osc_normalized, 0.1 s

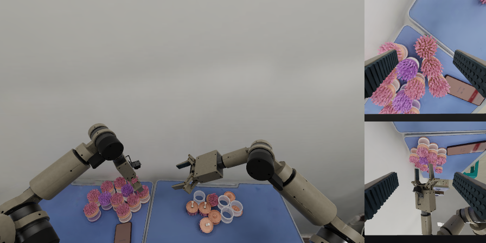R 479 21 221, 19 78 -60, -98 16 -11, 76. L 528 184 119, 14 -20 -97, -83 -56 0, 76. Base. Head 0 34. Camera 71 0 741, 83 -1 -56, -1 -100 0

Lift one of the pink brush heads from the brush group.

[0.000, 0.000, 0.000, 0.000, 0.000, 0.000, -1.00, 0.000, 0.000, 0.000, 0.000, 0.000, 0.000, -1.00, 0.005, 0.001, 0.000, 0.000, 0.000]
